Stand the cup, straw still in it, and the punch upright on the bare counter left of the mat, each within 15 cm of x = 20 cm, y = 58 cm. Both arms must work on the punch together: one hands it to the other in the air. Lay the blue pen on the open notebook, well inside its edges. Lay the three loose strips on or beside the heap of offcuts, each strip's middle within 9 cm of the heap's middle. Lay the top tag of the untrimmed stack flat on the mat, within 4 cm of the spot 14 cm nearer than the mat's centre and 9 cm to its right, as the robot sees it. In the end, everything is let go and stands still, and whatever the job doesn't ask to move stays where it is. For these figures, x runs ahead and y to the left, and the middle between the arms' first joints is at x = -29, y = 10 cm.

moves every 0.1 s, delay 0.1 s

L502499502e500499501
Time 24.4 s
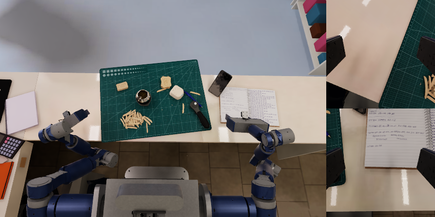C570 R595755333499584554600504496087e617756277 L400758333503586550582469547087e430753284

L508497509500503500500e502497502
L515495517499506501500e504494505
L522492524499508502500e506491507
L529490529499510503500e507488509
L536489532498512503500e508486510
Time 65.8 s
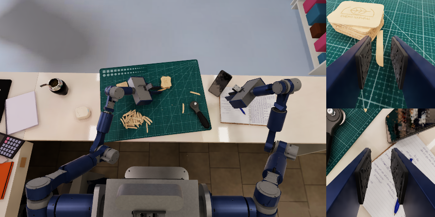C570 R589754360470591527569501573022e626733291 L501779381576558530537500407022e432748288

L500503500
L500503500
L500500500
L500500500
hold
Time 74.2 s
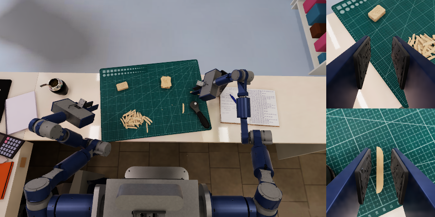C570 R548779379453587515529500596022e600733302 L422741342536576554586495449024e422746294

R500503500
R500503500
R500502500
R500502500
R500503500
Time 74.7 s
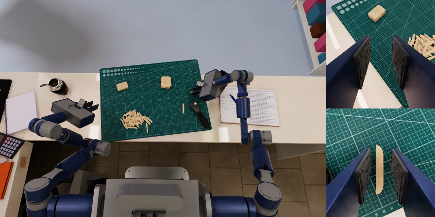C570 R548780379453587515529500596022e600734302 L422741342536576554586495449024e422746294

R500503500
R500503500
R500503500
R500500500
R500500500
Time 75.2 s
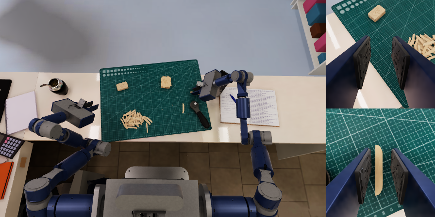C570 R548780379452587515530500596022e600734302 L422741342536576554586495449024e422746294

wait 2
R500501500500500500478
R500500500500500500478
R500500500500500500494
R500501499500500500494
R500500500500500500494
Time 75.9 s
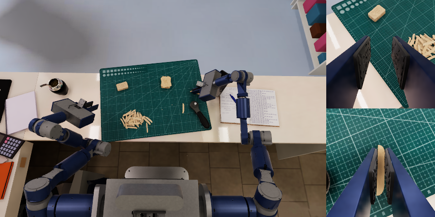C570 R548780379452587515530500596007e600734302 L422741342536576554586495449024e422746294

R500483500
R500465500
R486458494500507500494
R473456488500516500494
R465459484501517500494
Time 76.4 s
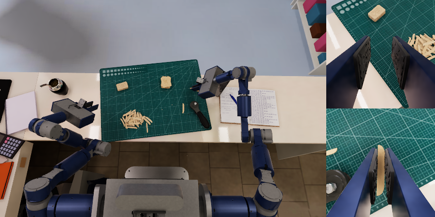C570 R545766378454587519539500592007e599731303 L422741342536576554586495449024e422746294

R461466482501518500494
R476480489501510500494
R494495497
hold
hold
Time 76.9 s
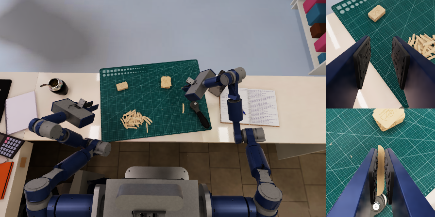C570 R533756372459587528555500583007e592733303 L422741342536576554586495449024e422746294

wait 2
R492505498e495502499
R472518491497503498494e481506497
R447532480494506497494e464510493
R426537469495507497494e451514487
R413534460498507497494e443514482
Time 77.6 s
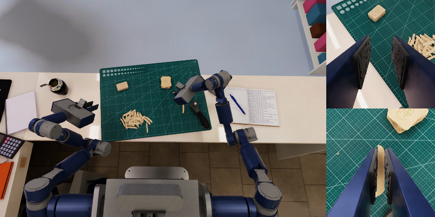C570 R517765367463589526561502579007e582736301 L422741342536576554586495449024e422746294

R410525455501507498494e441510478
R413511454504506500494e444505475
R420498455505504503494e450501476
R439492465505503504494e463499480
R462491478504502503494e477498487
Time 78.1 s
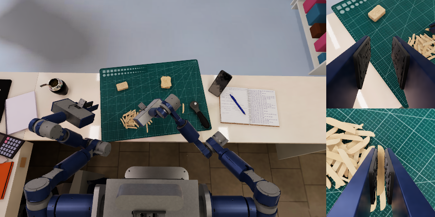C570 R473773344466588533570500571007e555740290 L422741342536576554586495449024e422746294

R485496491e491498495
R497499498
hold
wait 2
R500506500
R500512500
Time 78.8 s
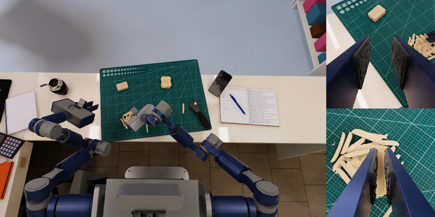C570 R466772341465587536571499570007e550740287 L422741342536576554586495449024e422746294

R500508500
R500503500500500500514
R500500500500500500509
hold
hold
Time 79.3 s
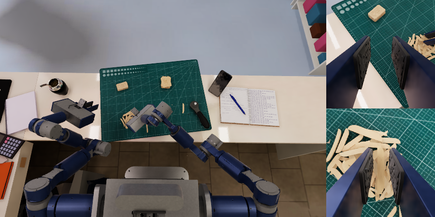C570 R466775341465587536571499570017e550741287 L422741342536576554586495449024e422746294

hold
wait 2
R500485500
R500470500
R514461505498508500506
R529457508497516499506
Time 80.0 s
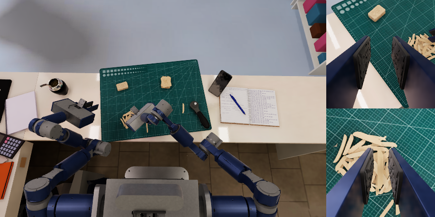C570 R468768341467587536573500568018e549738288 L422741342536576554586495449024e422746294

R518474506499510499500
R504494501
hold
hold
hold
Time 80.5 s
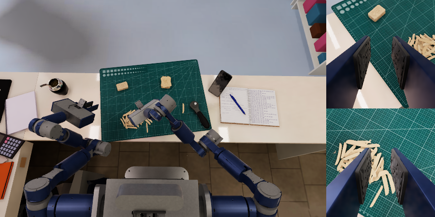C570 R473758343471588539581501559021e549734291 L422741342536576554586495449024e422746294

hold
R512506506498504500500e507502503
R544521519495515499500e525510509
R582536530492528497500e546517513
R607541532492535496500e560519514
R614536527494536496500e565517510
R600526518496531497500e557511506
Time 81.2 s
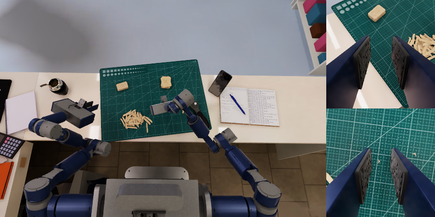C570 R510772354491593537598502519021e566740296 L422741342536576554586495449024e422746294

R564515509497519498500e537505502
R526506503499507498500e514501501
R504501500
hold
hold
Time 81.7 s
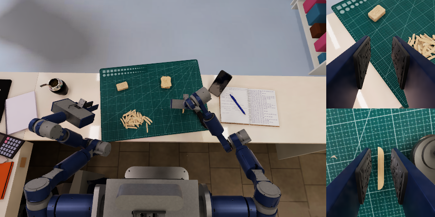C570 R533778358503594534600499494021e581742297 L422741342536576554586495449024e422746294

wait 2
R500501500
R500502500
R500502500
R500502500
R500502500
R500503499
R500502499
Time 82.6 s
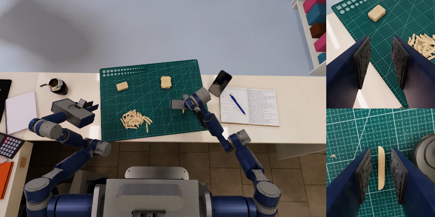C570 R533779357503594534600499494021e581743296 L422741342536576554586495449024e422746294

R500502500
R500503500
R501503500
R500502500
R500502500
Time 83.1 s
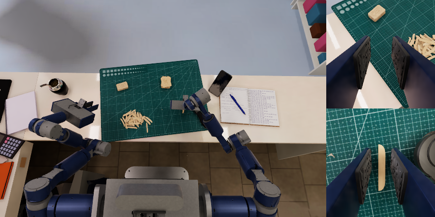C570 R533780357503594534600499494021e581744296 L422741342536576554586495449024e422746294

R500503500
R500503500
R500503500
R501503500
R500500500
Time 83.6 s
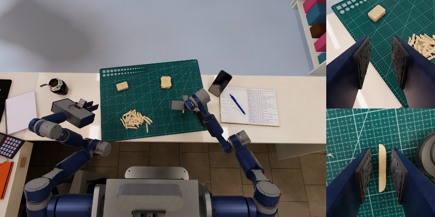C570 R533781357502594535600499494021e581744296 L422741342536576554586495449024e422746294

R500500500
R501500500
R501499499
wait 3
R500500500500500500478
R500500500500500500478
R500500500500500500494
R500500500500500500494
R500500500500500500494
R500482500
R500465500
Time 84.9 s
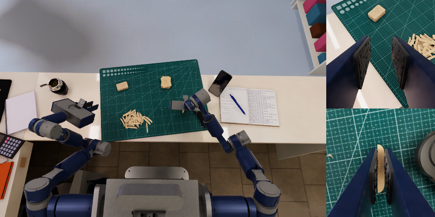C570 R534780357503594534600499494007e581744296 L422741342536576554586495449024e422746294

R500477501
R499494501
hold
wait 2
R491500499499496501494e497499500
R468501497498487501494e486495501
